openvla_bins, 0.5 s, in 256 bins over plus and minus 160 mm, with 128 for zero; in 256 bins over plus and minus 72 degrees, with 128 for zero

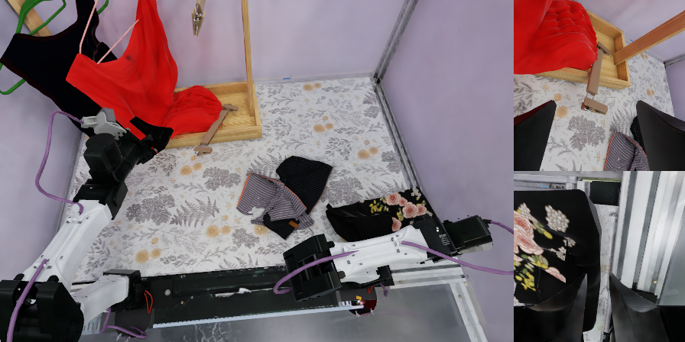R 427 192 797, 49 17 86, 19 94 -29, 25. L -274 -94 829, 18 -71 68, 76 -34 -56, 86. Camera 898, -2 -48 -88

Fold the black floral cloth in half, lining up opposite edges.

122 92 99 128 128 128 255 128 128 128 128 128 128 255
